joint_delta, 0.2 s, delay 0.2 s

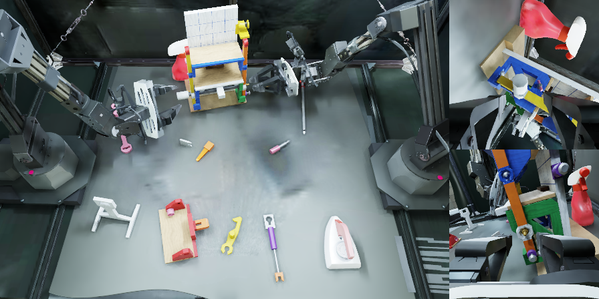R joints -59 38 25 107 81 -139, 264 -64 84, -22 98 0, 94 21 -27, 29. L joints 9 5 64 127 56 84, 191 155 102, 76 -56 -34, 48 13 87, 45. Camera -428 0 810, 54 2 -84, 2 -100 -1

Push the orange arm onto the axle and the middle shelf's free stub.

R500500500500500500501 L503511495498498500501
